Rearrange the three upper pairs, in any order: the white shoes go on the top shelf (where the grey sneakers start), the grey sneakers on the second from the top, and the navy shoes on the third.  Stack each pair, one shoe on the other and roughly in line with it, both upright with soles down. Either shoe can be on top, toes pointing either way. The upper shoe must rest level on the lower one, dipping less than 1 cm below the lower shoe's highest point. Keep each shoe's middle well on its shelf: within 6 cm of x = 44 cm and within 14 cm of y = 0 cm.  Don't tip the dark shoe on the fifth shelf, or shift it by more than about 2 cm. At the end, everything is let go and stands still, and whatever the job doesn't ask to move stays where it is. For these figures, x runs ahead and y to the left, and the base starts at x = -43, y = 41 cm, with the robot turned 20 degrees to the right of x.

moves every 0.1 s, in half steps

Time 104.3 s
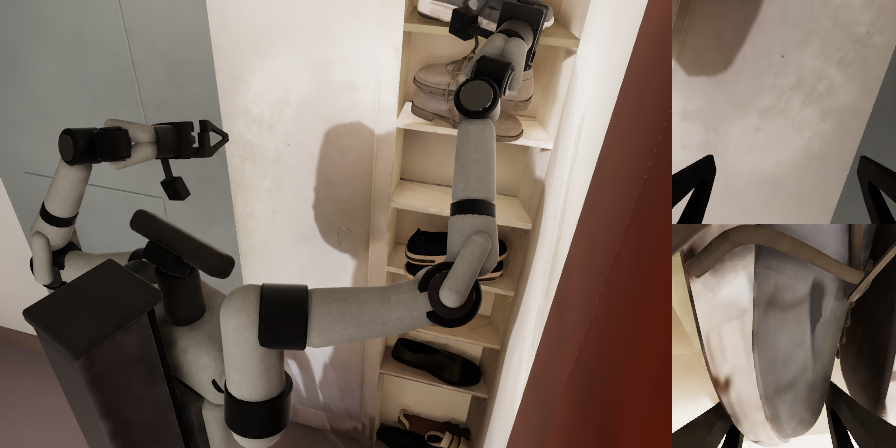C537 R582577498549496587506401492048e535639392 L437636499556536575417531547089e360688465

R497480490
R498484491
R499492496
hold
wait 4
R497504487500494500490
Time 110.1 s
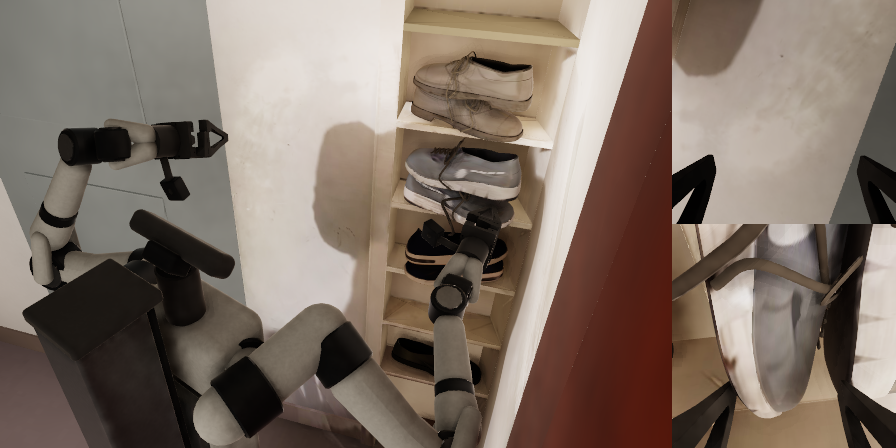C537 R577677488546493588504401490065e537696363 L437636500556536575417531547089e360688465

R462464461494488499500
R454424480492480496500
R444404493490474493500
R449408496490474493500
R454418495489476496500
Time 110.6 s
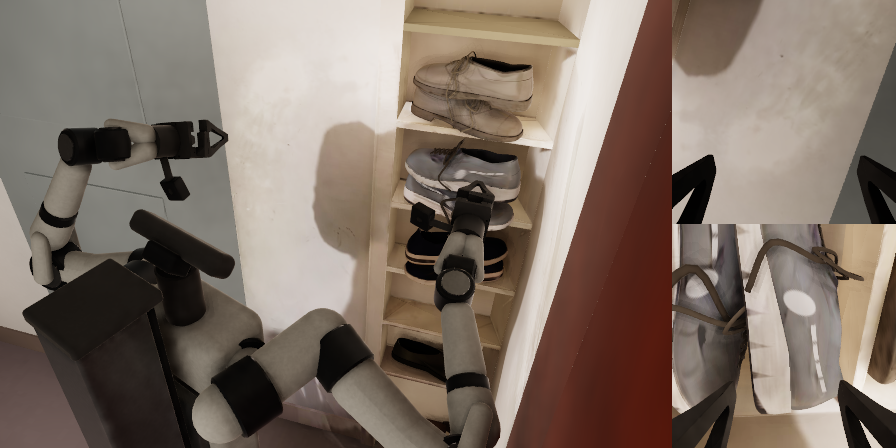C537 R566657483530498595502400498065e539686354 L437636500556536575417531547089e360688465

R468442497492482496500
R476458498496488495500
R488484501497494500500
R499494498
hold
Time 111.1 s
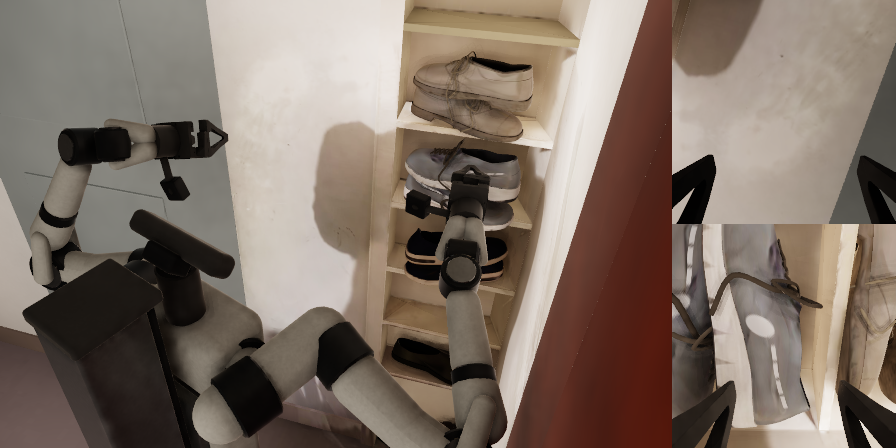C537 R562650483523500597500400501065e539681354 L437636500556536575417531547089e360688465

hold
hold
hold
hold
hold
hold
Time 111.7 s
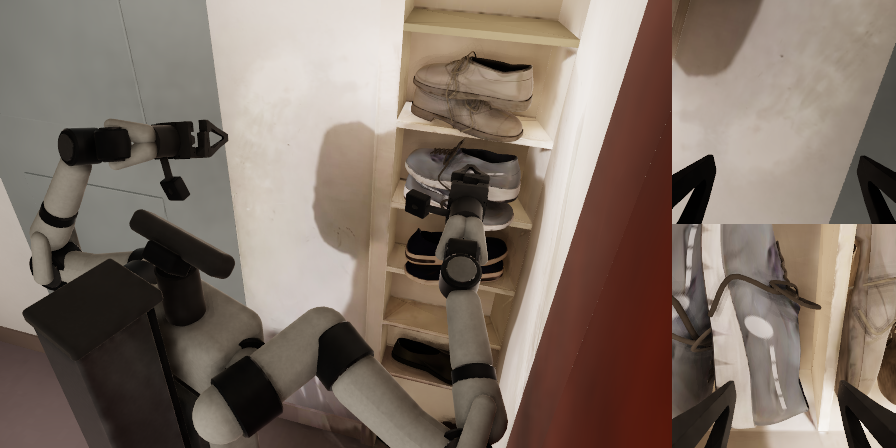C537 R562650483523501597500400501065e539681354 L437636500556536575417531547089e360688465

hold
hold
hold
hold
hold
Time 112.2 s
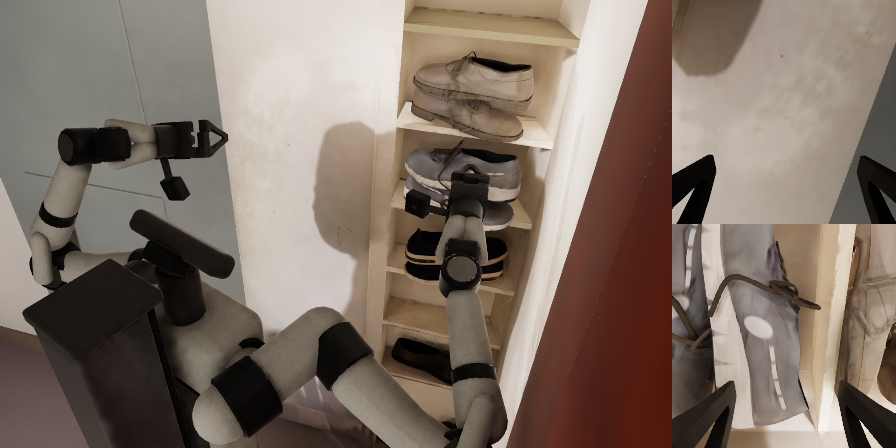C537 R562650483523500597500400501065e539681354 L437636500556536575417531547089e360688465

hold
hold
hold
hold
hold
